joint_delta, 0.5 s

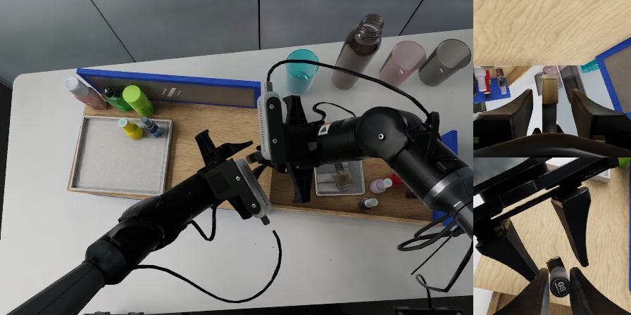R joints 28 102 -74 43 49 -94, 328 -14 210, 10 64 -76, 99 4 16, 16. L joints -32 99 -44 43 -20 -13, 332 10 171, 52 -64 -56, 85 46 26, 42. Camera 196 -1 780, 22 6 -97, -4 -100 -7

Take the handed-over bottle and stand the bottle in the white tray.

R498497492502498504494 L500500492495499505501
